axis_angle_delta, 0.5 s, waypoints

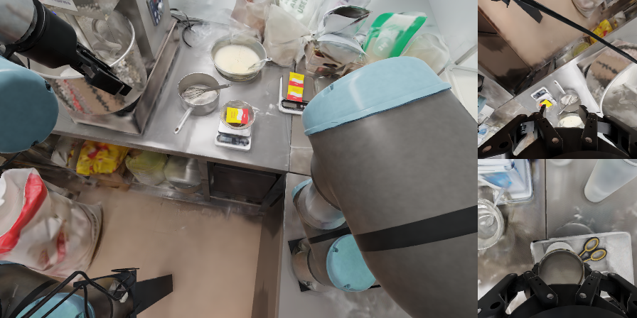R 160 -598 98, 1 0 -100, -94 34 -1, 84. L 433 151 371, 25 -36 -90, 82 57 0, 68. Camera 57 -2 740, 40 -16 -90, -18 -98 10

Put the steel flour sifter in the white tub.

right position: 0.0 0.0 1.2; gripper: 8.8
left position: 0.0 0.0 0.0
